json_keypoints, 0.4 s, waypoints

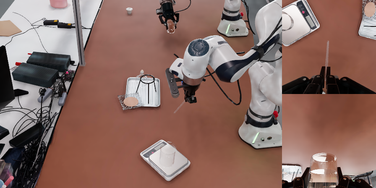R 426 -292 137, -24 74 -63, -96 -30 2, 53. L 368 644 318, 0 -34 -94, 27 -91 33, 6. Camera 506 1747 1258, 4 -76 -64, -100 -7 2
{"right": {"points": [454.3, -380.9, 212.9, 460.7, -281.7, 136.5, 390.8, -303.2, 137.6]}, "left": {"points": [367.6, 685.0, 431.4, 371.4, 632.6, 322.7, 364.5, 655.9, 314.3]}}

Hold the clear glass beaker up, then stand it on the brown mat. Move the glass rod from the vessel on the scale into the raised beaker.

{"right": {"points": [442.6, -298.6, 212.6, 433.5, -205.5, 135.7, 402.1, -214.3, 135.6]}, "left": {"points": [373.4, 518.7, 443.6, 377.7, 459.8, 338.7, 366.2, 474.6, 331.8]}}
